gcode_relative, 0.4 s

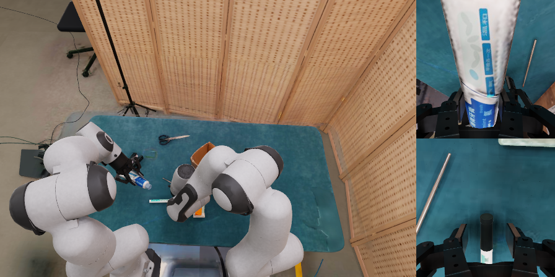R 291 88 26, -1 20 -98, -100 -5 0, 43. L 340 258 153, -31 -53 -79, 84 -54 4, 35. Camera -127 -47 1245, 54 -1 -84, 2 -100 2

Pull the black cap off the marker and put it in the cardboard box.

T1 G91 G1 X-0.2 Y0.4 Z0.1 A0.0 B0.0 C0.0 S42.5
T2 G91 G1 X0.0 Y-0.2 Z-0.5 A0.0 B0.0 C0.0 S0.1
